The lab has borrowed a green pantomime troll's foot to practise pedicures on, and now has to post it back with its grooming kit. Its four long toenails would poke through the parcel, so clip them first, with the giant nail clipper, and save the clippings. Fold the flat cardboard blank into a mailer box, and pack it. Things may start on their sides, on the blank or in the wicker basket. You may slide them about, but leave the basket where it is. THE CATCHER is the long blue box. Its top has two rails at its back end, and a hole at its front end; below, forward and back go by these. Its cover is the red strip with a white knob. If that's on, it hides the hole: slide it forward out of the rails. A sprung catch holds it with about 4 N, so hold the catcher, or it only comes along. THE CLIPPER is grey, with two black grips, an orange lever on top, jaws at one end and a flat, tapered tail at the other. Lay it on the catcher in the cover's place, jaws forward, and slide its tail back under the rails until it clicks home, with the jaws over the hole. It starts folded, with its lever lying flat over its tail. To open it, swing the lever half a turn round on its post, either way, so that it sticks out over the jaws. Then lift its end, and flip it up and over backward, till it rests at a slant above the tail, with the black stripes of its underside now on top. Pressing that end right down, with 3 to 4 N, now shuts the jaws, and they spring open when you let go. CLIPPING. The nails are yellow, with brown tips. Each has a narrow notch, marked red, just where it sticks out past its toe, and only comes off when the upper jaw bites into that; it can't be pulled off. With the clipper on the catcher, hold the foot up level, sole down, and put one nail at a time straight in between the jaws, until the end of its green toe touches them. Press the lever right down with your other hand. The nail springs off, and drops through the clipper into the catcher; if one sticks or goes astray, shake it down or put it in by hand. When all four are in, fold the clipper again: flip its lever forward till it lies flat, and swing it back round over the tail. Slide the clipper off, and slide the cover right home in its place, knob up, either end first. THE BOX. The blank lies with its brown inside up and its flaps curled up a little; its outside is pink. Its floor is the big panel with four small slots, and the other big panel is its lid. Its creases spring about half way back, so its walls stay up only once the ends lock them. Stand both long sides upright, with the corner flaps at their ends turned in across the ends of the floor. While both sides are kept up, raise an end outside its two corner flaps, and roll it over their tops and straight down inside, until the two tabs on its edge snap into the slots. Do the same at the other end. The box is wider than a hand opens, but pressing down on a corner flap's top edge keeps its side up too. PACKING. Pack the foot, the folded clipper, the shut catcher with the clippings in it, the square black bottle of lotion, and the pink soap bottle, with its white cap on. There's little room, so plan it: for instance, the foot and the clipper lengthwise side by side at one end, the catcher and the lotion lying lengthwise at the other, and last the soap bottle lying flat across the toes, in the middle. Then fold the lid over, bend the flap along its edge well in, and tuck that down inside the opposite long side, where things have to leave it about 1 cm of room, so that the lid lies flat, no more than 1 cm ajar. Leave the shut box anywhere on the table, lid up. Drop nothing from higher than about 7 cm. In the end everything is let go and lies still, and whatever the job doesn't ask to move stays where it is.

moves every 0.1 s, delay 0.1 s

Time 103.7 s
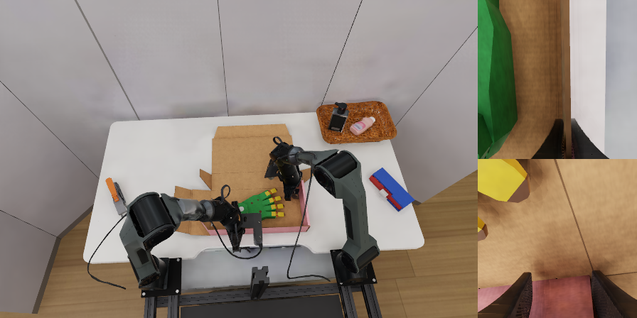C561 R548761354534592479530510595045 L495756316521598500503500400002

R495500491497500500500 L513498513502489488498
R492500489497500500500 L514498514502489492498
R490500487496500500500 L514498515502489495498
R487500486496500499500 L514498516502488496498
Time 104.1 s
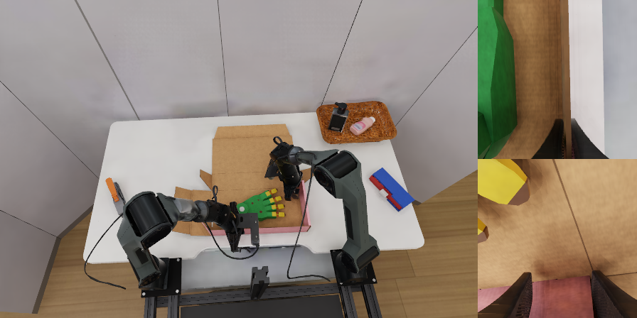C561 R548761354534592479530510595045 L496757315530595500503499400002

R485500484496500499500 L515498518502488496498
R484500483496500499500 L516498519502488496498
R482500481495500498500 L517498520502488496498
R484500483495500499500 L516499519502489496498
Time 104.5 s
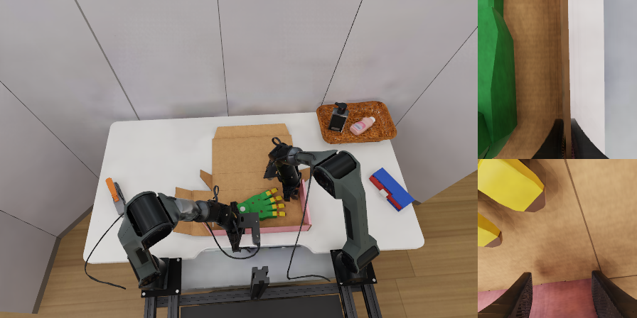C561 R547760352534591478530511595045 L497756316530595501506499400002

R500500500500500500500 L500500500500500500498
R500500500500500500500 L500500500
R498500499 L498499499
R496500499 L498498499
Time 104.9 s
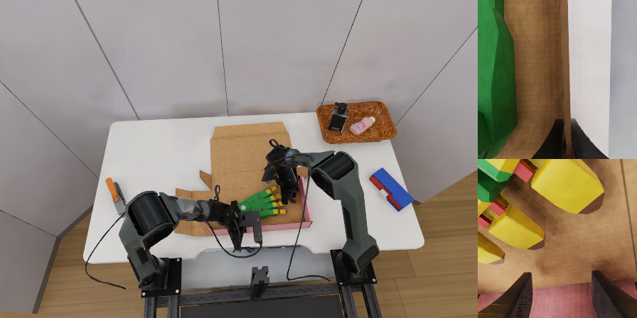C561 R546760350535590475531514594045 L498757317531595502508499400002

R496500500 L497499498
R496500500 L499498499
R496500500 L499498499
R497500500
